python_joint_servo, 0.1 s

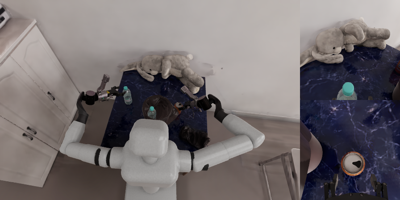R joints 115 68 -127 -106 87 39 9, 467 -229 155, 41 37 -83, 67 -74 0, 70. L joints -28 61 19 -95 -53 40 -36, 536 250 233, 61 -63 -47, -68 -73 9, 71. Camera -195 -17 1263, 54 3 -84, 5 -100 -1
right.servo_j([1.999, 1.185, -2.224, -1.859, 1.523, 0.679, 0.151])
right.gripper.move(0.070)
left.servo_j([-0.489, 1.057, 0.334, -1.651, -0.923, 0.699, -0.620])
left.gripper.move(0.071)

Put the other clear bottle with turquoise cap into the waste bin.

right.gripper.move(0.071)
left.servo_j([-0.616, 1.073, 0.444, -1.657, -0.898, 0.749, -0.594])
